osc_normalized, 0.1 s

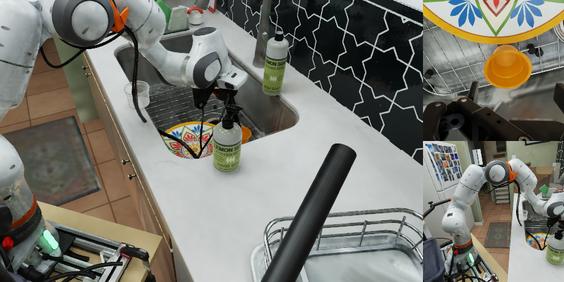R 372 611 142, 28 13 -95, -41 91 0, 88. Camera 592 -307 884, -24 71 -67, 95 32 0

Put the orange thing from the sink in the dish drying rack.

[0.005, 0.000, -0.017, 0.000, 0.000, 0.000, -1.00]
